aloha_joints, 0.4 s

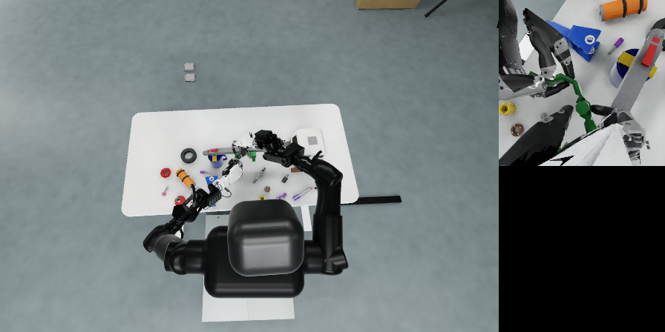R joints 98 -5 -13 59 -48 24 -5, 438 71 167, -35 36 -86, 82 57 -10, 22, tips -17 121 198, -18 162 214, -29 117 165, -49 121 160, -70 124 156. L joints -15 20 -58 -117 -141 -10 -35, 400 90 142, 71 8 -70, 13 -99 1, 6, tips 20 115 205, 22 154 208, 30 114 157, 51 119 153, 72 125 149. Camera 2 26 1207, 35 -1 -94, 0 -100 1
[-0.263, 0.353, -1.013, -2.039, -2.458, -0.172, -0.612, 0.06, 0.020, 0.115, 0.205, 0.022, 0.154, 0.208, 0.030, 0.114, 0.157, 0.051, 0.119, 0.153, 0.072, 0.125, 0.149, 1.705, -0.084, -0.234, 1.029, -0.832, 0.419, -0.090, 0.23, -0.017, 0.121, 0.198, -0.018, 0.162, 0.214, -0.029, 0.117, 0.165, -0.049, 0.121, 0.160, -0.070, 0.124, 0.156]

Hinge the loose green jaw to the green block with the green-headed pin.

[-0.263, 0.353, -1.013, -2.039, -2.458, -0.172, -0.612, 0.21, 0.020, 0.115, 0.205, 0.022, 0.154, 0.208, 0.030, 0.114, 0.157, 0.051, 0.119, 0.153, 0.072, 0.125, 0.149, 1.705, -0.089, -0.230, 1.041, -0.831, 0.408, -0.093, 0.29, -0.017, 0.122, 0.198, -0.018, 0.161, 0.214, -0.029, 0.117, 0.165, -0.049, 0.121, 0.160, -0.070, 0.124, 0.156]
